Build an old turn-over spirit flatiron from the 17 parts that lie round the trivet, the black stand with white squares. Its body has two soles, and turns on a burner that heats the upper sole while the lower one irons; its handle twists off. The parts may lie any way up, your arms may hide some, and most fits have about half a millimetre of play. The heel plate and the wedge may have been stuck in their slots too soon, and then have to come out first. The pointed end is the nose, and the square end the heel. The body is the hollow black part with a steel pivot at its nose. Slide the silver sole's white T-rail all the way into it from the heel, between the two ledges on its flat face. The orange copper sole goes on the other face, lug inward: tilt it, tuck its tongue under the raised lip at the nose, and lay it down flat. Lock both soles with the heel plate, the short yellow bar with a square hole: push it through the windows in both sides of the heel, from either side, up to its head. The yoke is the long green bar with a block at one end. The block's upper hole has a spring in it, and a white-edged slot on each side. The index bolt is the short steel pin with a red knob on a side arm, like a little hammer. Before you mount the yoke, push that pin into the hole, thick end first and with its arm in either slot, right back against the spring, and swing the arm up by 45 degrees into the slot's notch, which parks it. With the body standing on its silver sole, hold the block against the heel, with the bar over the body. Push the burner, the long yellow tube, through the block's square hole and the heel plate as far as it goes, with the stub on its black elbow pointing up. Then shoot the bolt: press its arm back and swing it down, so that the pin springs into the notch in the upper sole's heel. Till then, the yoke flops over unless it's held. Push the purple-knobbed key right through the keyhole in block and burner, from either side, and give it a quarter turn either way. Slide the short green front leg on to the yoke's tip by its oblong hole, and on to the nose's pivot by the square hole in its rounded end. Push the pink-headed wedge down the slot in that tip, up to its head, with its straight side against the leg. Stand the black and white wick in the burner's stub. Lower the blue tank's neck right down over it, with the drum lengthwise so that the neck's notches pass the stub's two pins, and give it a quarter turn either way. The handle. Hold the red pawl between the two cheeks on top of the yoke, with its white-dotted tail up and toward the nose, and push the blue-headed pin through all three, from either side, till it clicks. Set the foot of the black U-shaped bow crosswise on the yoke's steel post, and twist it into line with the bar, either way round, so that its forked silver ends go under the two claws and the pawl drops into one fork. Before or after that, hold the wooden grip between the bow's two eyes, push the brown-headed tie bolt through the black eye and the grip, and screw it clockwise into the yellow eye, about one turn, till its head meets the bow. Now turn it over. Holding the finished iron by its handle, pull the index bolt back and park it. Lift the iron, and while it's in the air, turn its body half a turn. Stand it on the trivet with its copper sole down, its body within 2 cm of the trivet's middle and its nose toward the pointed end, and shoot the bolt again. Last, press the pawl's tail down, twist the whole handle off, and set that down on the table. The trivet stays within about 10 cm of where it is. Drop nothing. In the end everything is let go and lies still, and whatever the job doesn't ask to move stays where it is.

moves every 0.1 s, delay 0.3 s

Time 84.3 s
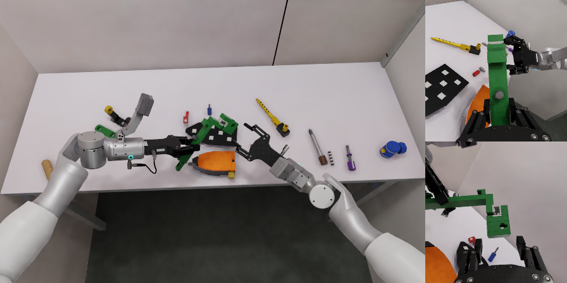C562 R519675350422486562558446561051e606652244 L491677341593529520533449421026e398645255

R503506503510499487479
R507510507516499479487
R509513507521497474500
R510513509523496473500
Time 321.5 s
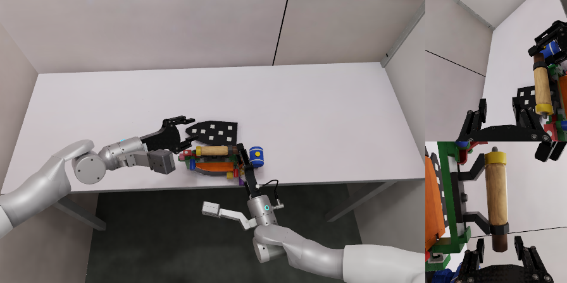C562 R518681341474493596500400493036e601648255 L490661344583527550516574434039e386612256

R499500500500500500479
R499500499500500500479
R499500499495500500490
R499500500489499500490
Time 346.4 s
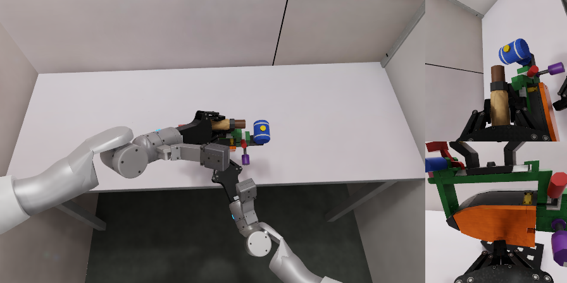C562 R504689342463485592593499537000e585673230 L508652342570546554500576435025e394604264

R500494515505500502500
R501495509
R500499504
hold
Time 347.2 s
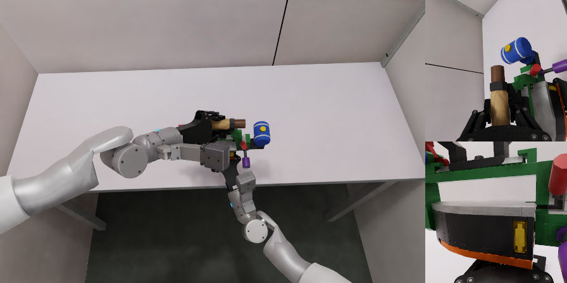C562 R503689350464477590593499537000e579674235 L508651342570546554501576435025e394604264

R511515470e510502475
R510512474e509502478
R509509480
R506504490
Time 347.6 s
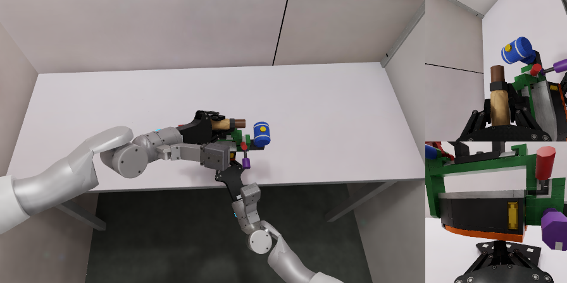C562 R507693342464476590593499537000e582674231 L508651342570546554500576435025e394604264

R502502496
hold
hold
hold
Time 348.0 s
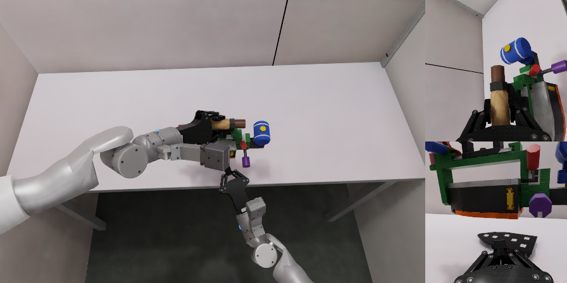C562 R509696336463477590593499537000e584675225 L508651342570546554500576435025e394604264

hold
hold
hold
hold
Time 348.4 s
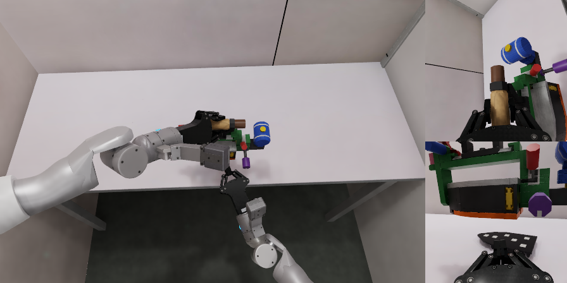C562 R509696335464477590593499537000e584675225 L508651342570546554500576435025e394604264

hold
hold
hold
hold
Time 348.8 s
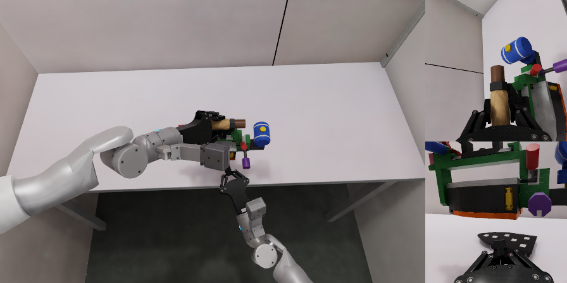C562 R509696335464477590593499537000e584675225 L508651342570546554500576435025e394604264

hold
hold
hold
hold
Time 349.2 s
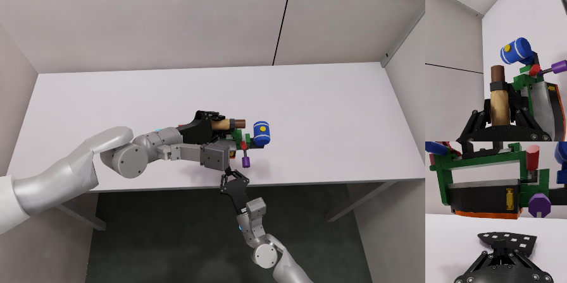C562 R509696335464477590593499537000e584675225 L508652342570546554500576435025e394604264

hold
hold
hold
hold
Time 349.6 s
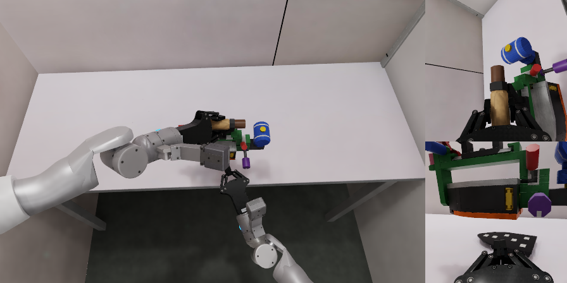C562 R509696335464477590593499537000e584675225 L508652342570546554500576435025e394604264

hold
hold
hold
hold
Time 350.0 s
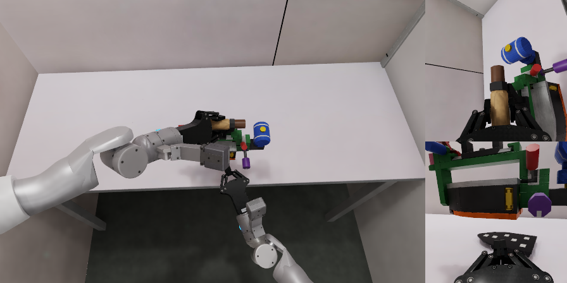C562 R509696335464477590593499537000e584675225 L508652342570546554500576435025e394604264

hold
hold
hold
hold
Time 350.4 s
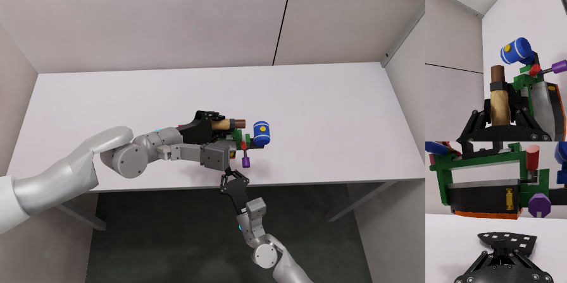C562 R509696335464477590593499537000e584675225 L508652342570546554500576435025e394604264

hold
hold
hold
hold
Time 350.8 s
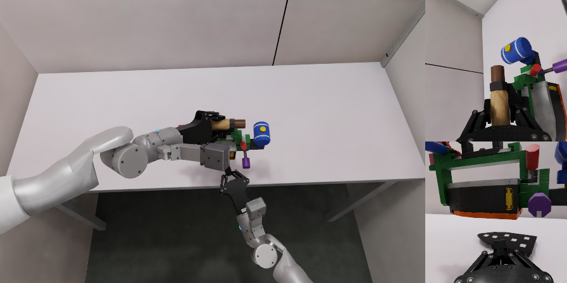C562 R509696335464477590593499537000e584675225 L508652342570546554500576435025e394604265

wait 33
L500505512500501500490
L499510525500502500490
L497517535500502500490
L495521538500503500490
L495526537500503501490
L495528536500502501490
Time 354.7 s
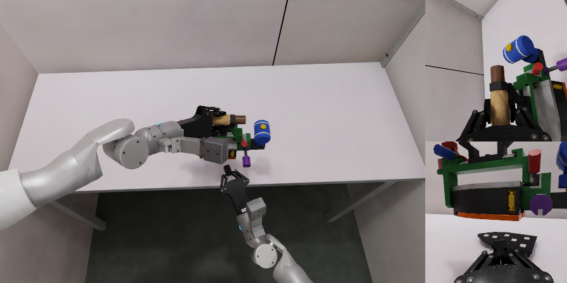C562 R509696335464477590593499537000e584675225 L509654348572545552499576435025e397605267

L497529532499502500490
L498528530499502500490
L498523523
L498517517500500500490e515515506
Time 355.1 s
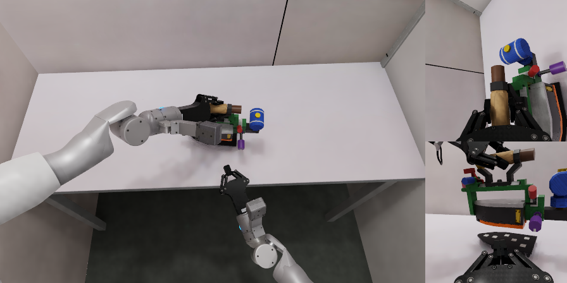C562 R509696335464477590593499537000e584675225 L508664362575545549495577436025e405610273

L499508509
L500501504
L502496501
L502497500
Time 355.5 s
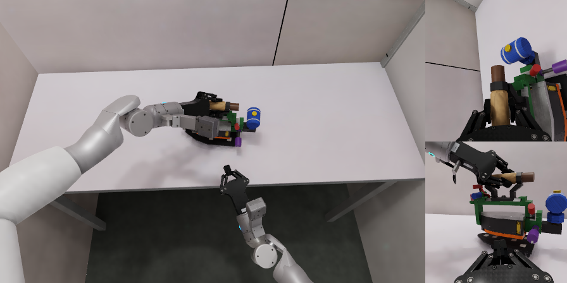C562 R509696335464477590593499537000e584675225 L507672371575546547493576436025e412615277

L501498500
L501497500
L501497500
L501498500
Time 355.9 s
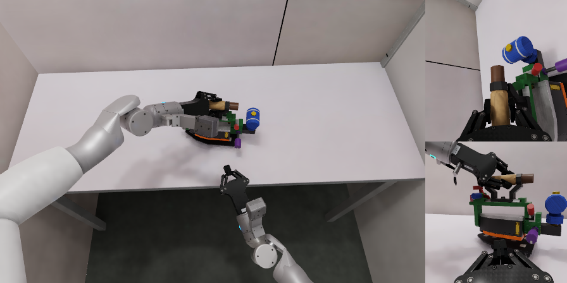C562 R509696335464477590593499537000e584675225 L507673371575546547494576436025e412616277

L501498501
L501498501
L501498501
L501498500
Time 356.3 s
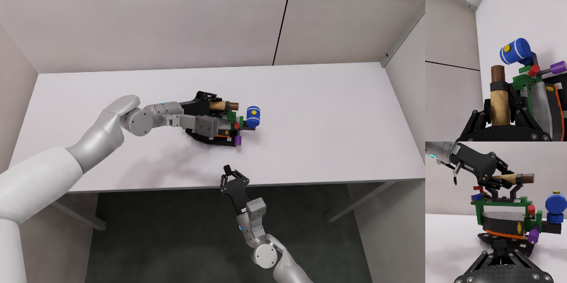C562 R509696335464477590593499537000e584675225 L507673371575546547494576436025e412616277

L500498500
hold
hold
hold
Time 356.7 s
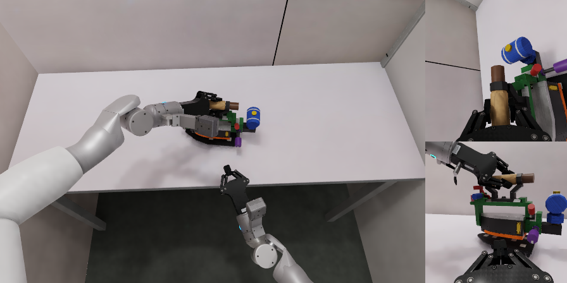C562 R509696335464477590593499537000e584675225 L507672371575546547494576436025e412616277

L501498500
hold
hold
hold
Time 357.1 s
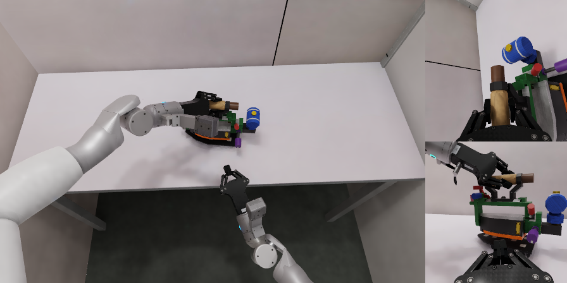C562 R509696335464477590593499537000e584675225 L507672371575546547494576436025e412616277

hold
hold
hold
hold
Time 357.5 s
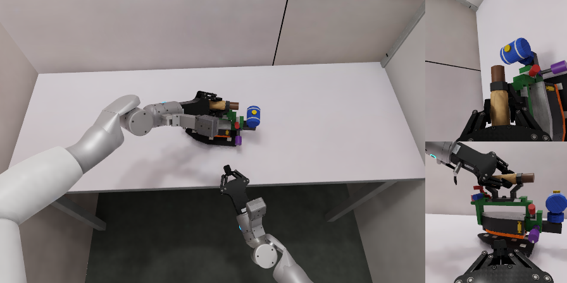C562 R509696335464477590593499537000e584675225 L507672371575546547494576436025e412616277

hold
hold
hold
hold
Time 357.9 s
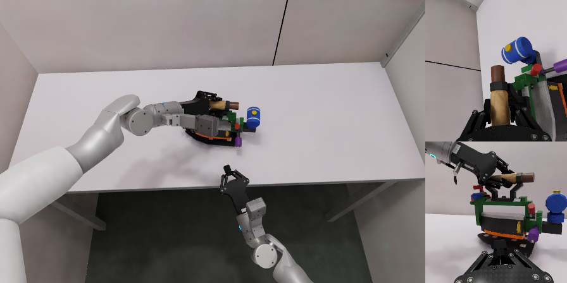C562 R509696335464477590593499537000e584675225 L507672371575546547494576436025e412616277

hold
hold
hold
hold
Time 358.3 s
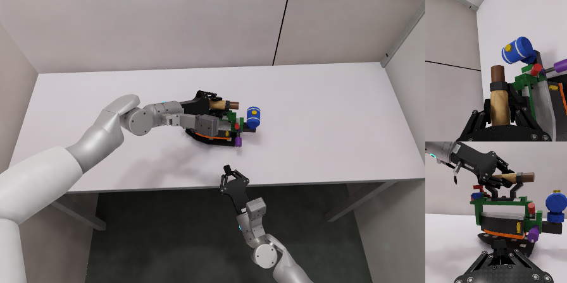C562 R509696335464477590593499537000e584675225 L507672371575545547494576436025e412616277

hold
hold
hold
hold
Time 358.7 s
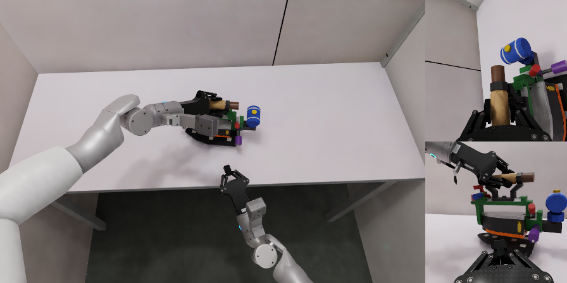C562 R509696335464477590593499537000e584675225 L507672371575545547494577436025e412616277

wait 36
L500505500
L501510500
L501514500
L500515499
L499512499
L499510499
L500507499
L500505499
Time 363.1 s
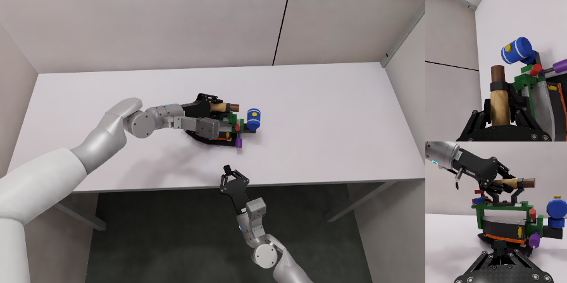C562 R509696335464477590593499537000e584675225 L508676371575545547494577436025e414618277

L500504499
L499504499
L499504499
L499504499
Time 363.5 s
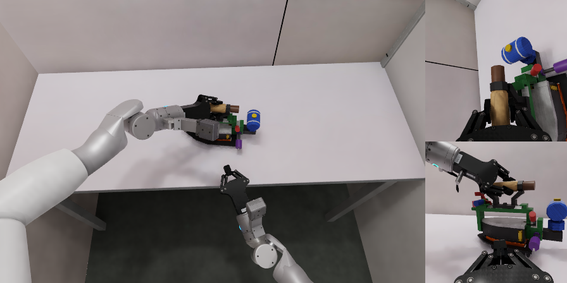C562 R509696335464477590593499537000e584675225 L508677371576545548495577436025e414619278

L499504499
L499504499
L499504499
L499504499
L500504499
L500504499
L499503499
L499503499
L499503499
L499503499
L499503499
L499502499
L499502499
L499502499
L499502499
L499502499
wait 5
R502498506495504502528
R504497512490509505528
R505492519484513507521
R506492523479515507500
R507486523480514505500
R507485522480512502500
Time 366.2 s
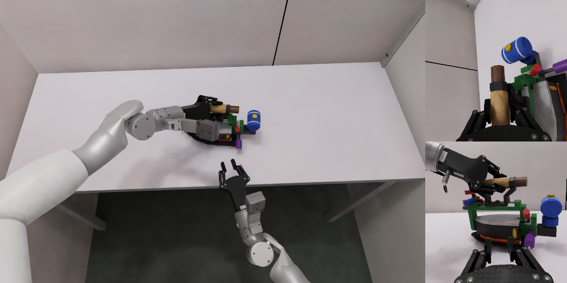C562 R511696339473487595596506528026e583675224 L508677371576545547495577436025e414619278

R508484521481509499500
R507483519483506497500
R508484517485504494500
R508484515486503492500
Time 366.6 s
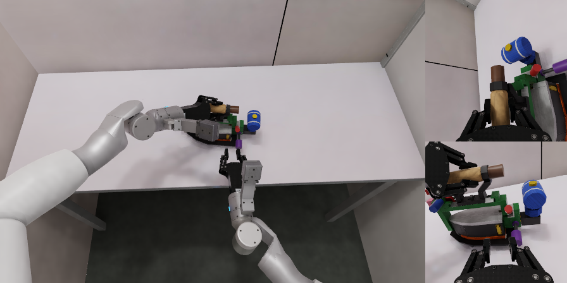C562 R515695347492519598599515505028e578676227 L508677371576545547494577436025e414619278

R506486512490501494500
R503487510494500496500
R502493505497500498500
R500496503
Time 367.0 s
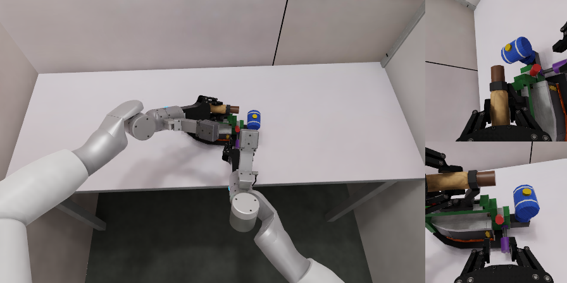C562 R518691353501542591600505497028e573676235 L508677371576545547494577436025e414619278

hold
hold
R500503508
R500508516
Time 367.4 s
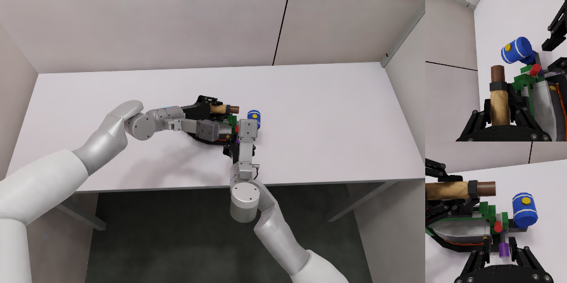C562 R519689354502545589600502497028e571675239 L508677371576545547494577436025e414619278

R501509519
R501509519
R501507516
R501506513
R500502507499500500472
